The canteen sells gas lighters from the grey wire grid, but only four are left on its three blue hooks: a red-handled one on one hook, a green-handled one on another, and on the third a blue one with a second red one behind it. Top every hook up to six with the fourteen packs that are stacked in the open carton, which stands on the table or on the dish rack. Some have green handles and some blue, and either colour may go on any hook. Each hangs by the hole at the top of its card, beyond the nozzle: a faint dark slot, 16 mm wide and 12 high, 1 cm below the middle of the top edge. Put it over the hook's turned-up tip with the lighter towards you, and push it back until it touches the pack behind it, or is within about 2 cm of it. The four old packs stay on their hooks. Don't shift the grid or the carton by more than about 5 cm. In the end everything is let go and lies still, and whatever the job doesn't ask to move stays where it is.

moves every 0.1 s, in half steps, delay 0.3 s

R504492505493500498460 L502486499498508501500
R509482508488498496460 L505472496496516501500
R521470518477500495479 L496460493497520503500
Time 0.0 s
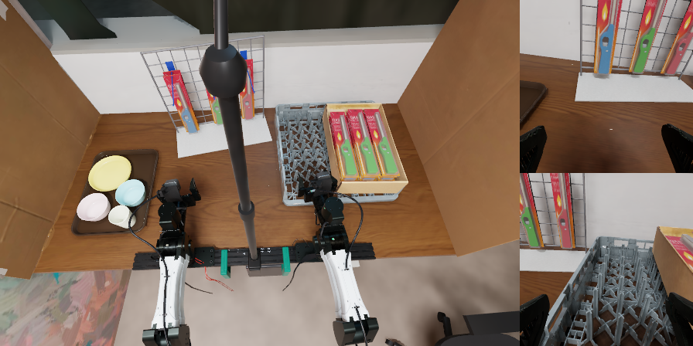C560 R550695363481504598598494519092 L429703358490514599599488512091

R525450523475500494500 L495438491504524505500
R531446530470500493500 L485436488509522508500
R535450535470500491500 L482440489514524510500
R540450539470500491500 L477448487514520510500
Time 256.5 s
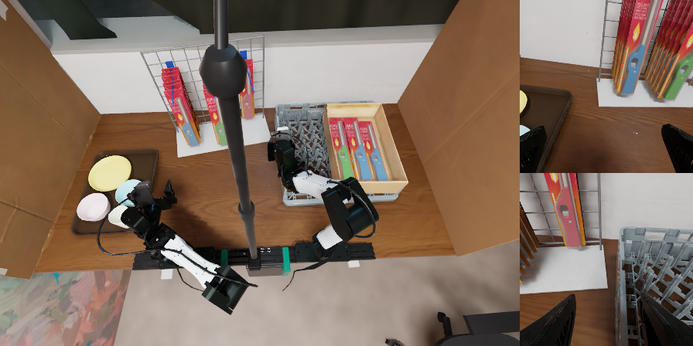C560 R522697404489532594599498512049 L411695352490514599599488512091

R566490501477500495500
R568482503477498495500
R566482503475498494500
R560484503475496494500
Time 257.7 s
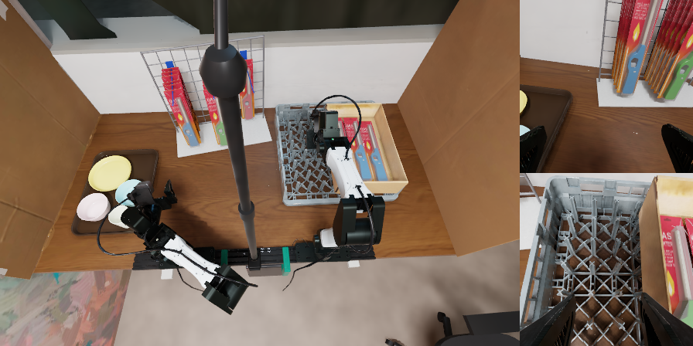C560 R559690402502570571600492505049 L411695352490514599599488512091

R571526510466498499500
R573530510466496499500
R574532507464496499500
R572534508466496499500
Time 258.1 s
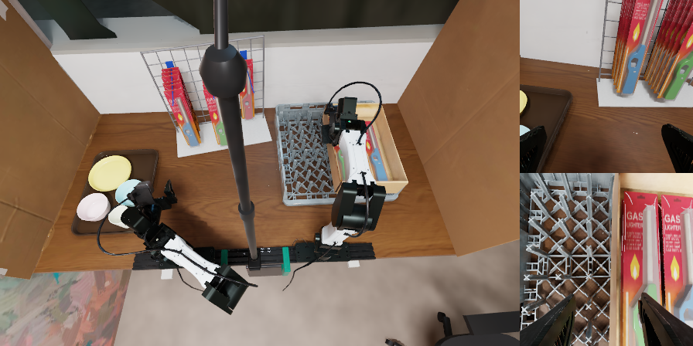C560 R573689402505582556600491504049 L411695352490514599599488512091

R575538509466498499500
R571538506466500499500
R567538505468500498500
R552536506474500498500
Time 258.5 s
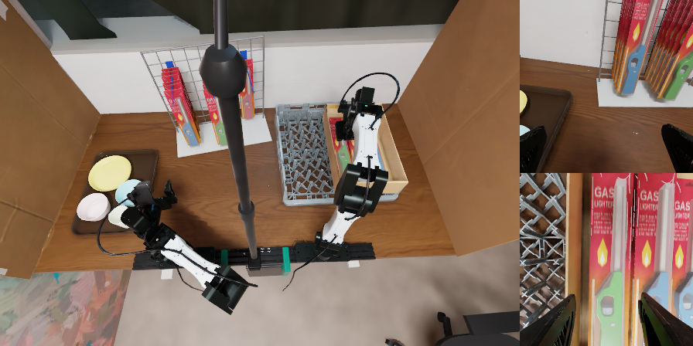C560 R586691401507591540600491504049 L411695352490514599599488512091

R546536504477500499500
R540536501477500501500
R536538501478500503500
R532538500480500504500
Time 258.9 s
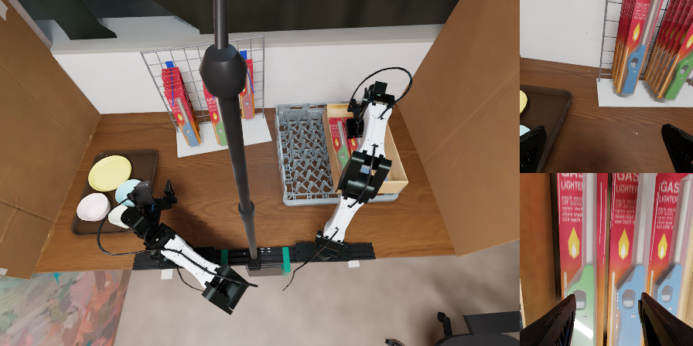C560 R596692402507596527600492504049 L411695352490514599599488512091

R526536502482500504500
R522534501484500503500
R519536500484502503500
R520538496483502506500
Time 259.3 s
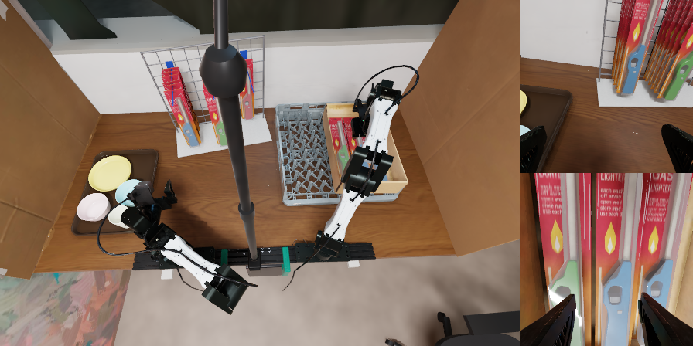C560 R601693401506598519600493504049 L411695352490514599599488512091

R522538495481504506500
R518536496483502506500
R511536501487502504500
R504534501491500503500
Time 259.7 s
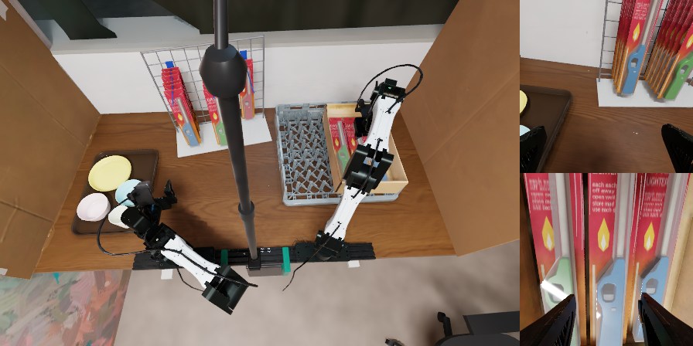C560 R603694401505599515600495504049 L411695352490514599599488512091

R504532499491500503500
R504534499491500503500
R504532499491500503500
R504530499491500503500
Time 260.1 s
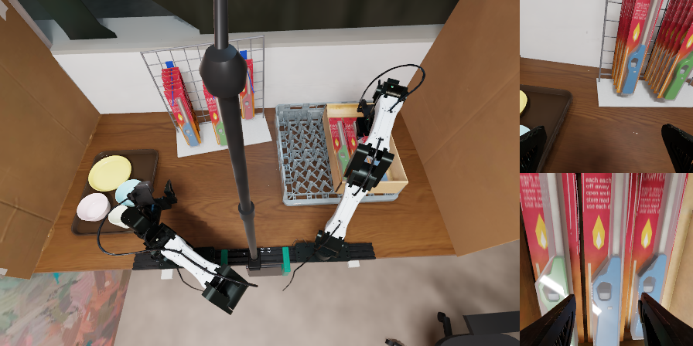C560 R605694401504599513600495503049 L411695352490514599599488512091

R501522497492500501500
R501510497
hold
hold
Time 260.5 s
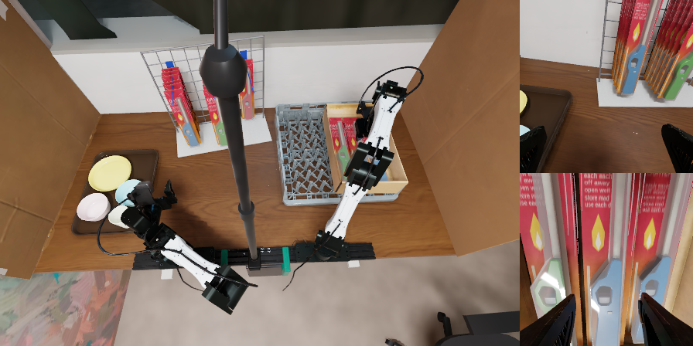C560 R605697401503599510600497503049 L411695352490514599599488512091

hold
hold
R497518478489504506505
R498534454478506511505
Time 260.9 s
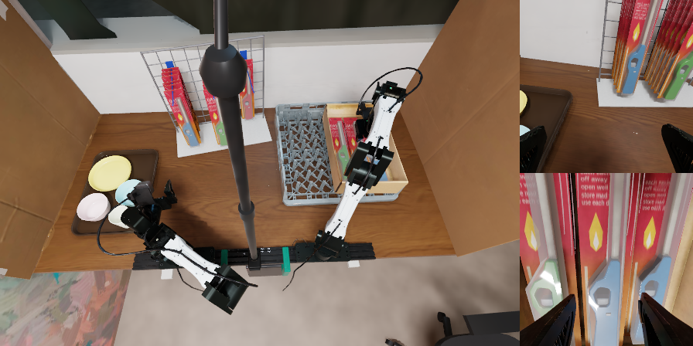C560 R606698401504600509600496503049 L411695352490514599599488512091

R503554465482506510500
R508564487489506506500
R504546499497504503500
R499526496
R496514495
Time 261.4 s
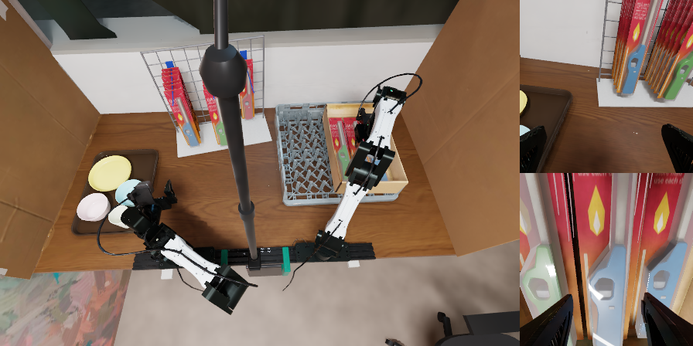C560 R606703396500600501600500501054 L411695352490514599599488512091

R499508496
R499506496
R499506496
R499506496
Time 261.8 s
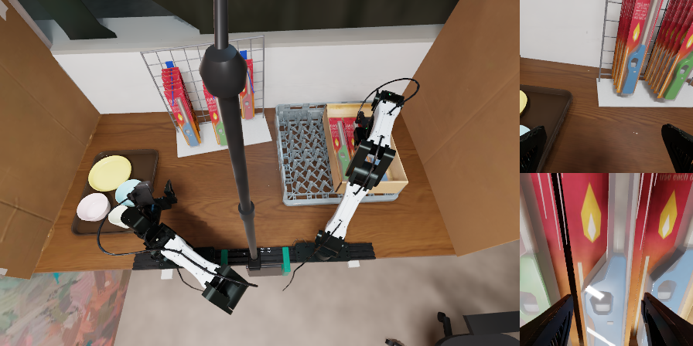C560 R606707396500600500600500501054 L411695352490514599599488512091

hold
R499492498504502499500
R499484498508502497500
R499492498508500497500
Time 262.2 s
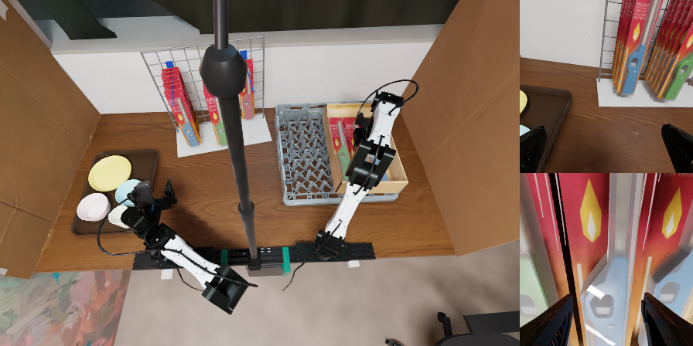C560 R606708396499600499600501501054 L411695352490514599599488512091

R497494499507500496500
R497492499508500497500
R497490499
R498500501502500499500
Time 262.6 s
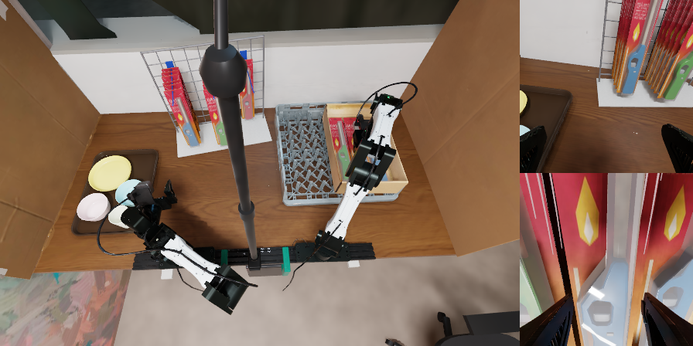C560 R606710396500600500600500501054 L411695352490514599599488512091

R498510501498500501500
R498508501498500501489
R498506501498500501489
R498506501498500501494
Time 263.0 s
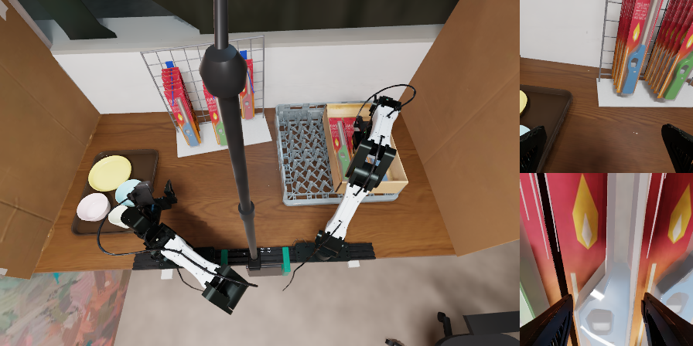C560 R606712396500600500600500501054 L411695352490514599599488512091

R498506501
R498506501
R498506501
R498506501498500501460
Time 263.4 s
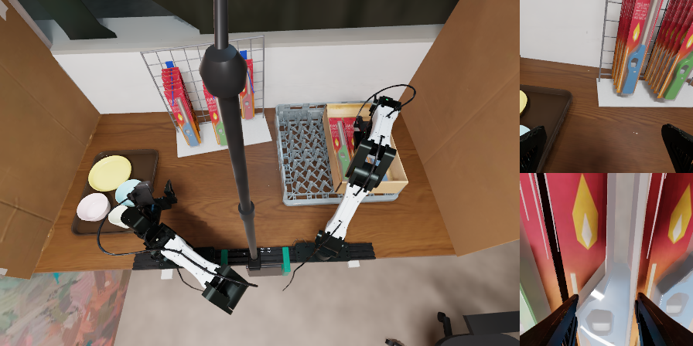C560 R606712396500600500600500501044 L411695352490514599599488512091

R498506501498500501460
R498506501498500501465
R498506501498500501465
R500506500498500501465
R501484504
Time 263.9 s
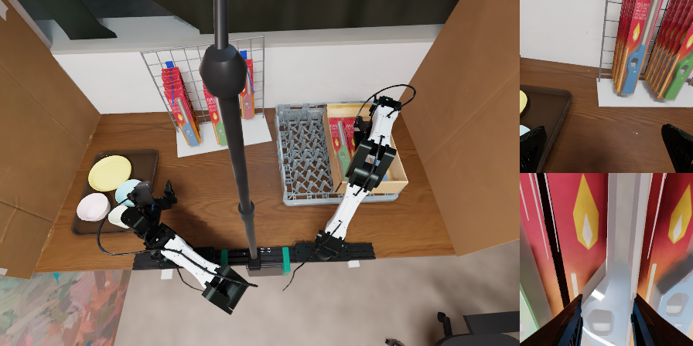C560 R606712396500600500600500501036 L411695352490514599599488512091

R503462508
R503442509
R506424511511500496490
R505404509524500490490
R501390504531500485490
R498384501533500485490
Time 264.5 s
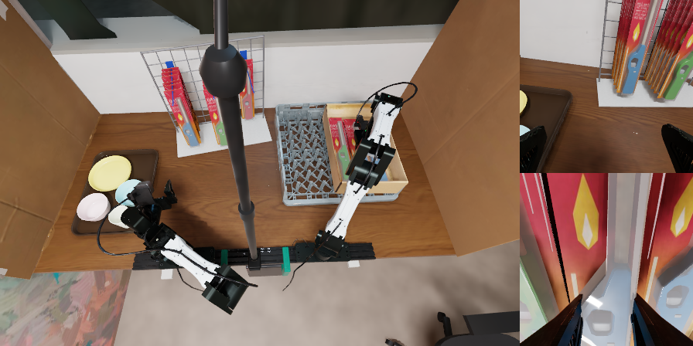C560 R606709395497600495600503500036 L411695352490514599599488512091

R497378497535500484490
R501380502536500482490
R504384507536502482490
R476396504531502485490
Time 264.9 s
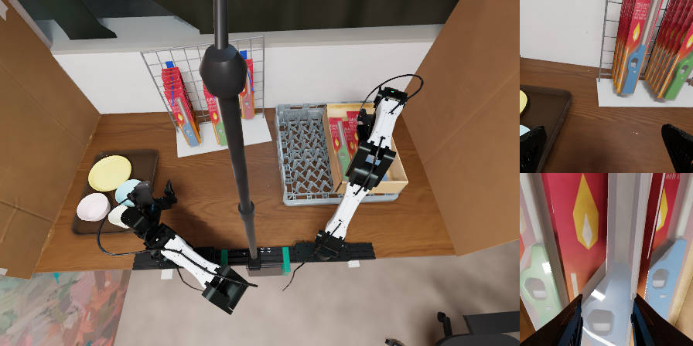C560 R606700396501600503600499500036 L411695352490514599599488512091

R446404501525504487490
R449420498522502489490
R435436494518504490490
R431450489514506491490
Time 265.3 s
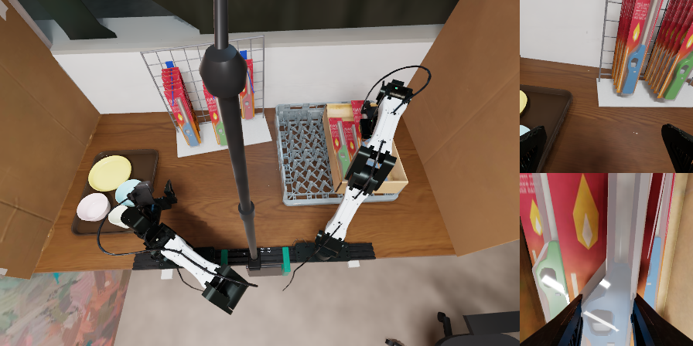C560 R605690396506599513600494498036 L411695352490514599599488512091

R424452487514506491490
R417450490518506490490
R418450487520508489490
R417454485518508490490
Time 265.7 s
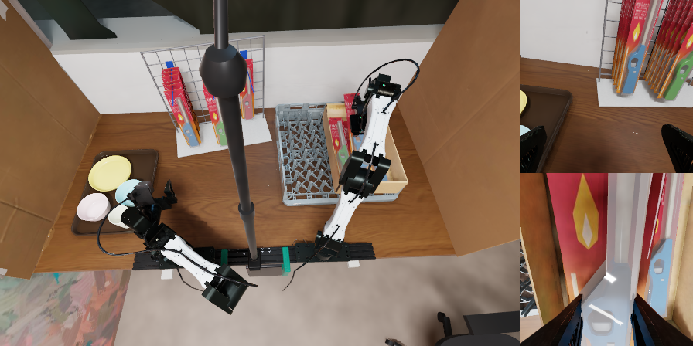C560 R594685397509598518600491498036 L411695352490514599599488512091

R419460485518508492490
R420464487520508491490
R422466486520508491490
R422468486521508493490
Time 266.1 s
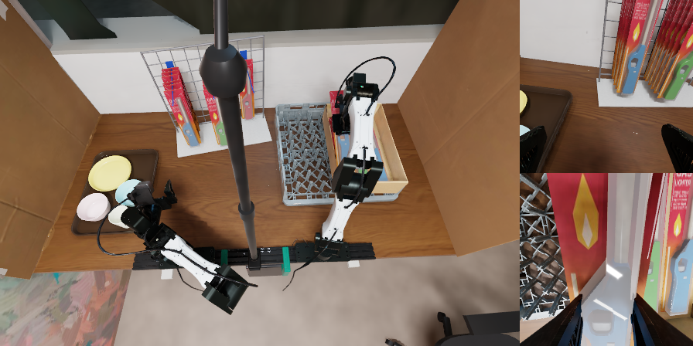C560 R579683397512597522599488498036 L411695352490514599599488512091

R424470487521508493490
R424472487523506492490
R424474487523506494490
R426474487526506496490
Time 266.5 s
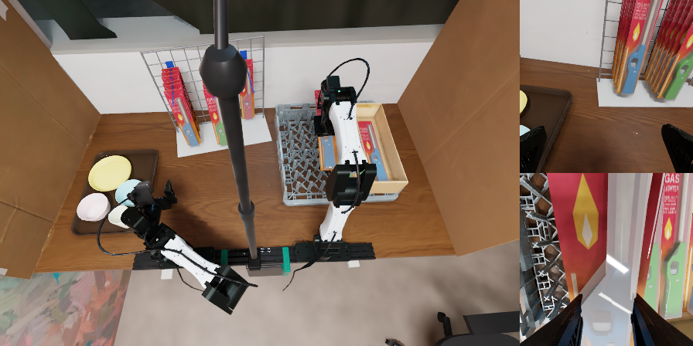C560 R564683396515595526599485497036 L411695352490514599599488512091

R429474488526506496490
R431482489523506494490
R432490491522506495490
R435496494521504493490
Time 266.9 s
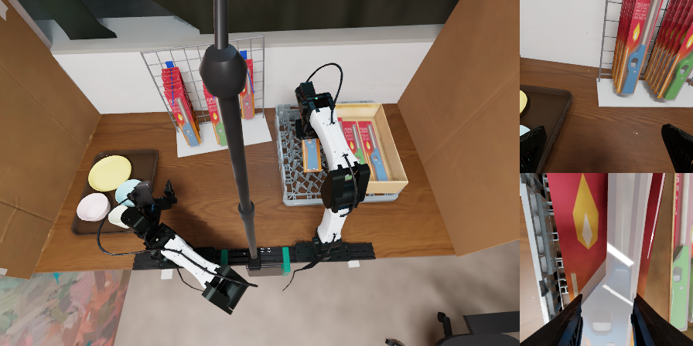C560 R549685396517593533598483497036 L411695352490514599599488512091

R461490496517506494490
R459494497517504494490
R449502500519502494490
R432512497519498494490
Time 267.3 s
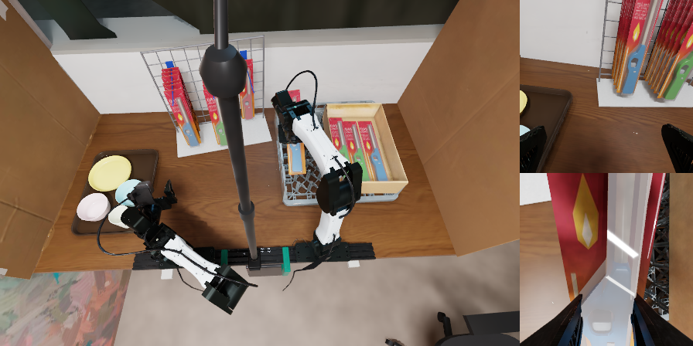C560 R535688395519590539598481498036 L411695352490514599599488512091

R454506496515500493490
R458506495517500494490
R451504497523498494490
R433508495525494494490
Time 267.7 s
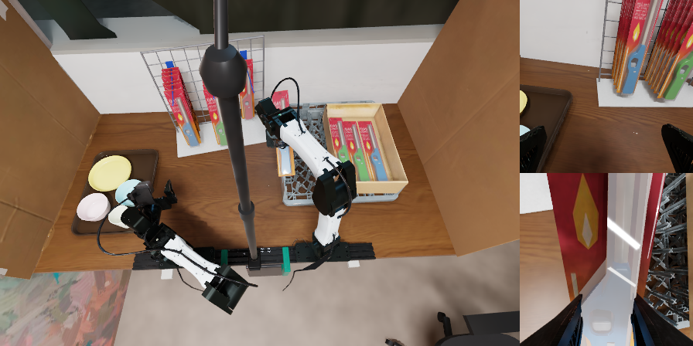C560 R524691395519587545598479499036 L411695352490514599599488512091

R458500495519496494490
R460500494525494494490
R450500496534488495490
R459492490530488494490
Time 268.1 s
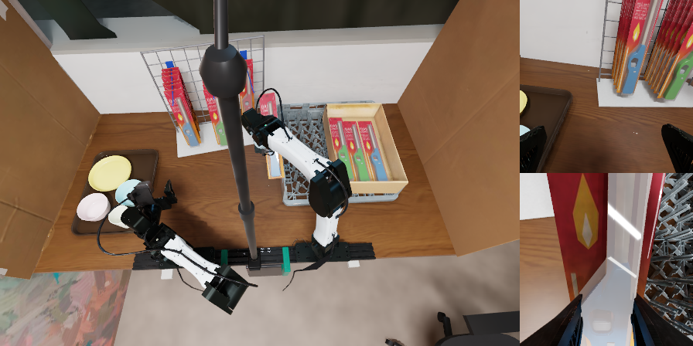C560 R513695394518583553598478501036 L411695352490514599599488512091

R466484488532486496490
R467476496542484499490
R468480494544480498490
R472484490544478494490
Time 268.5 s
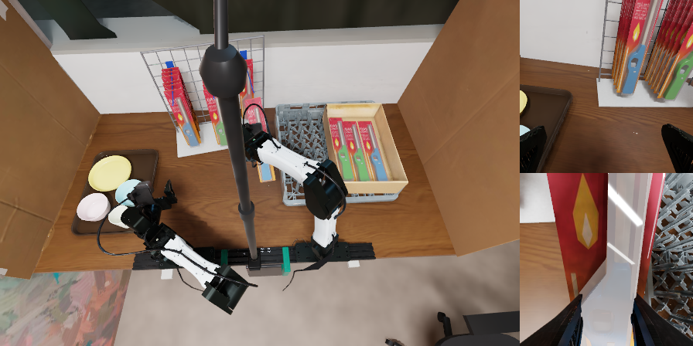C560 R504701393514576563597477505036 L411695352490514599599488512091

R482480497542482494490
R489476497542482494490
R497472503540484495490
R499474504539486496490
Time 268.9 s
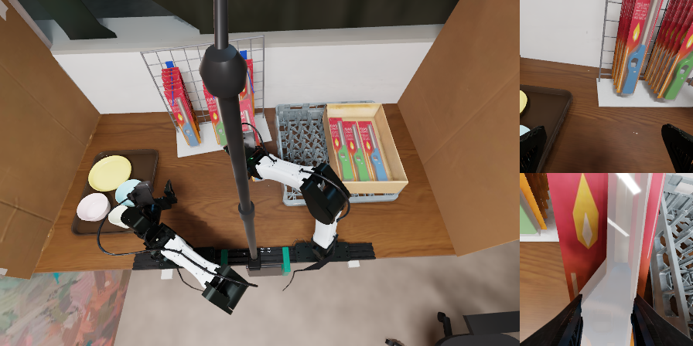C560 R495705394504561579598481511036 L411695352490514599599488512091

R504484513534486495490
R506496519530486496490
R508494523527486499490
R506496525526484502490
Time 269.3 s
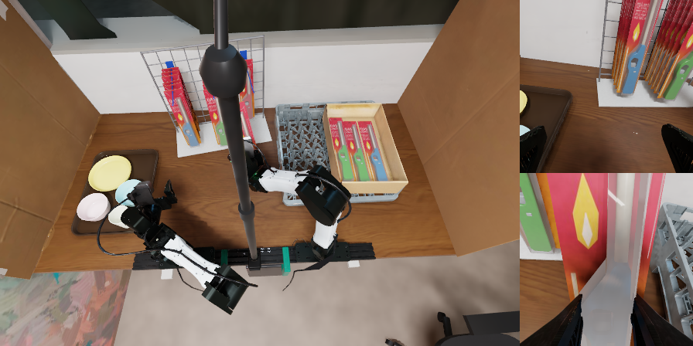C560 R492706395494542590597483515036 L411695352490514599599488512091

R502478533529484511490
R498466539531484517490
R507476540526484515490
R514488535521484512490
